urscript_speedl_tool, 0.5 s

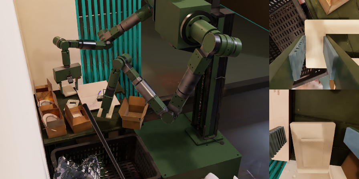R -385 1080 1786, 0 100 0, -87 0 -49, 86. L -149 999 1426, -26 97 2, 11 1 99, 24. Base. Camera 1128, 0 52 86, 100 0 0

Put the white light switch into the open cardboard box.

speedl(in_tool([-0.001, -0.001, 0.037, 0.02, 0.00, 0.01]), a=5) # right
rq_move(84) # right
speedl(in_tool([-0.182, 0.145, -0.064, -0.04, 0.01, 0.16]), a=5) # left
rq_move(219) # left
set_base([0.000, 0.000, 0.000])
